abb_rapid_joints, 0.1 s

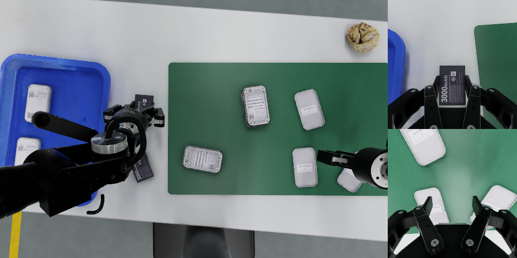R joints 48 -42 -13 73 -55 21 -18, 261 -318 47, 7 8 -99, -10 -99 -9, 74. L joints -60 10 25 -71 -131 -6 -37, 367 171 44, 42 -2 -91, -4 -100 0, 47. Camera 307 31 695, 1 1 -100, 4 -100 -1
T_ROB_R: MoveAbsJ [47.8,-41.8,-12.8,73.4,-55.3,20.9,-18.3], vmax, fine, tool0;
T_ROB_R: g_MoveTo 73.7;
T_ROB_L: MoveAbsJ [-60.0,9.7,25.4,-71.0,-130.8,-5.6,-36.9], vmax, fine, tool0;
T_ROB_L: g_MoveTo 47.2;

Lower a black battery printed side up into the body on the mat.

T_ROB_R: MoveAbsJ [46.3,-51.6,-11.5,74.2,-38.8,20.2,-23.8], vmax, fine, tool0;
T_ROB_R: g_MoveTo 74.4;
T_ROB_L: g_MoveTo 40.3;
